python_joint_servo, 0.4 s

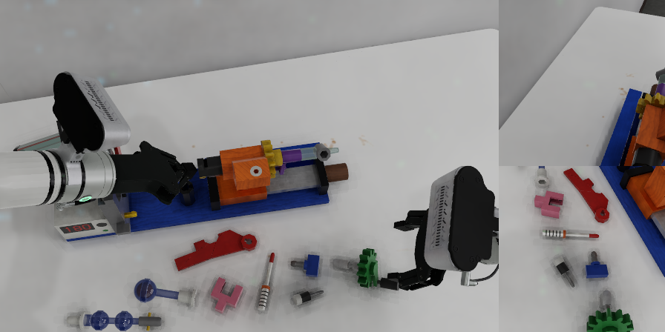R joints 76 67 -32 104 126 18 138, 308 -175 94, 25 36 -90, 93 -35 12, 61. L joints -41 -96 -68 -45 77 -54 77, 457 87 110, 27 -68 -68, -91 -41 4, 0. Camera 110 55 785, 45 -7 -89, -15 -99 0
right.servo_j([1.333, 1.165, -0.552, 1.816, 2.192, 0.311, 2.407])
right.gripper.move(0.061)
left.servo_j([-0.720, -1.669, -1.178, -0.791, 1.347, -0.937, 1.350])
left.gripper.move(0.000)

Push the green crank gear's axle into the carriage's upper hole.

right.servo_j([1.346, 1.155, -0.536, 1.813, 2.224, 0.219, 2.470])
right.gripper.move(0.062)
